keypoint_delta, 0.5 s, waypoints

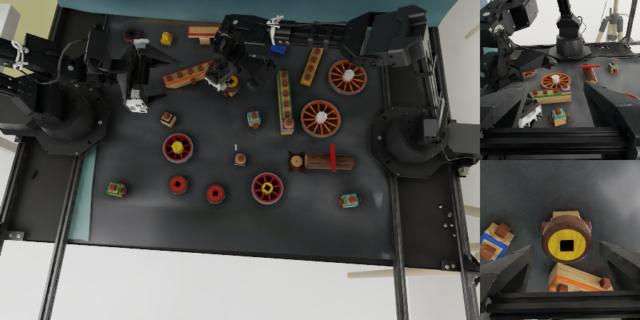R -19 751 448, -1 100 1, -65 0 -76, 65. L -131 574 347, 100 2 -3, -3 5 -100, 56. Camera 811, 1 96 27, 100 -1 0

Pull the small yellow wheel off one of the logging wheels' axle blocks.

R501519500478500467530500528 L553563521497493494503501484
